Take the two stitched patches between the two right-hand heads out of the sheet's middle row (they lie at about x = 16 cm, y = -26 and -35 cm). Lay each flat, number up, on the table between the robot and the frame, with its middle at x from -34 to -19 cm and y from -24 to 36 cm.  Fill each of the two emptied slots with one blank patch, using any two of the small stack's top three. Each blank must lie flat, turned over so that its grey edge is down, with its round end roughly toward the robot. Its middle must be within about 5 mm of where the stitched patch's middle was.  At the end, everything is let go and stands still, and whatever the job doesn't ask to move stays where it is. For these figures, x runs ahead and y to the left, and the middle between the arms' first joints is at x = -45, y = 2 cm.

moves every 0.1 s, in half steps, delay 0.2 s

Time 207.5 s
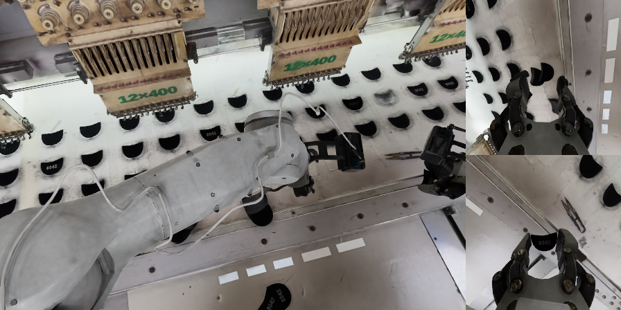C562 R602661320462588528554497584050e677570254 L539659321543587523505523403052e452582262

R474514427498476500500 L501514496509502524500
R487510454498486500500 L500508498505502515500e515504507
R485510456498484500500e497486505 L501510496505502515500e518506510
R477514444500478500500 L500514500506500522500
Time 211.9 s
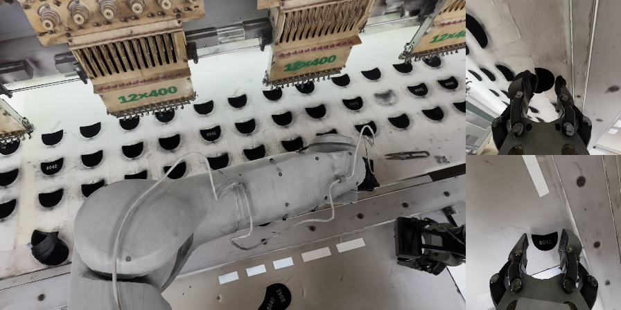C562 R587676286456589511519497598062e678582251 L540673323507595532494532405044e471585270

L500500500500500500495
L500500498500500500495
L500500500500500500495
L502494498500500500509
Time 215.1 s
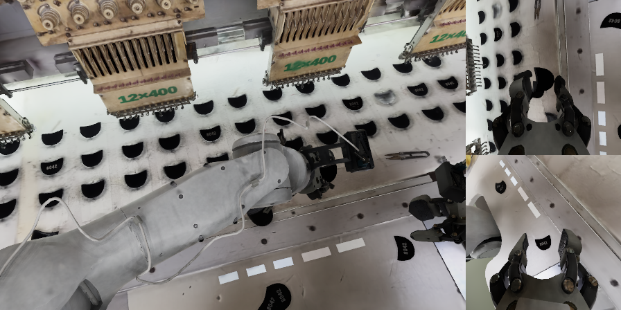C562 R586659296424565504536537586062e676562256 L548652320565569532518527405042e446591254

R497480536480518528500 L514484503499496463500
R495482536480518528500 L516484501499496463500
R494482538482518529500 L516486501497496465500
R492482537482518529500 L518486504497496465500
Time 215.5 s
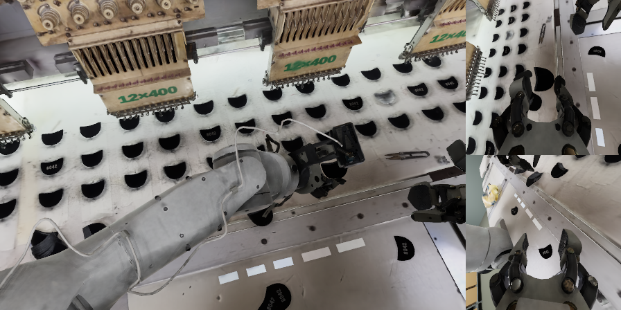C562 R585654303412548507536556574062e677569254 L553647320581548533526521406042e444596249

R492482537480518528500 L522486504498498463500e516548481
R490482537479518530500 L526486503498498463500e524552484
R488482538481520531500 L525486505498496463500
R486482540482520529500 L527486506498498463500
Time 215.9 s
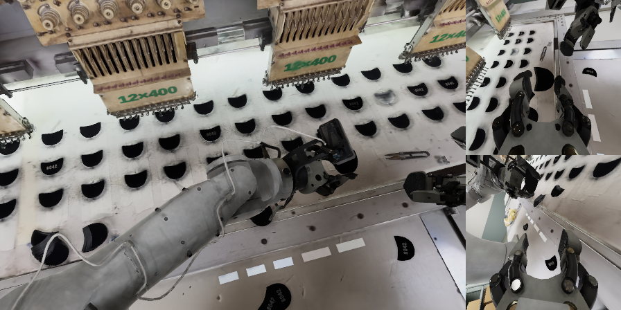C562 R584650310405530513531574560062e678581252 L557642321591525534532512406042e446604246

R484482538482518529500 L529486506498498463500
R482482537481518531500 L531486506498498463500
R481484535481518531500 L531486506498498463500
R479484532482518529500 L520496504498498479500
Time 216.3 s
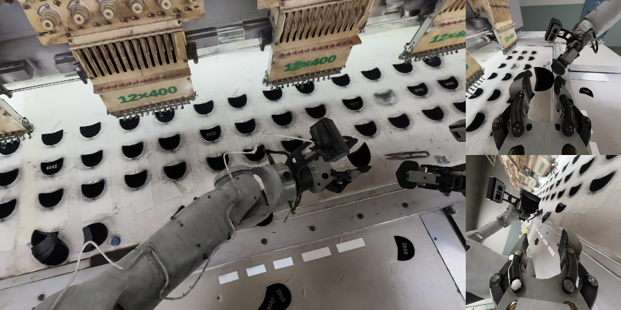C562 R581646318403511524521587544062e676592250 L563637323594500535535502406042e452611245

R477484532482518529500 L506506501
R475484530479518530500e477560481 L498504500
R474486527479516530500e474562478
R475486521482516529500
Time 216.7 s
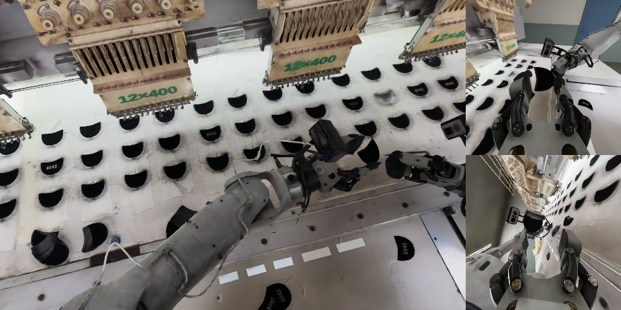C562 R576642325407495536506595529062e673603248 L566636324593488536536497407042e457615246

R476488517485516523500
R479490512488512518500
R482492507494506511500
R485494505497502505500
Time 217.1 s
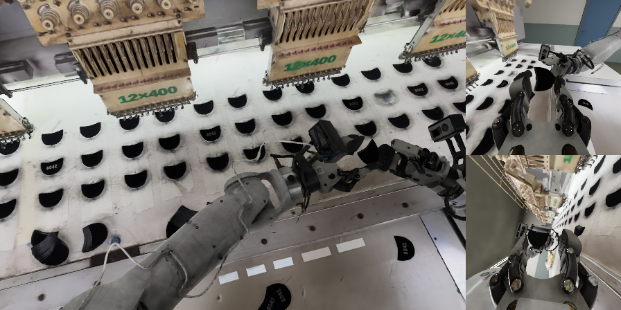C562 R572640330413484547492598519062e668612245 L566636323593488536536497407042e457616245

R487492505
R487494505500502502500e489516494
R489494506e489516494
R491492504499502504500
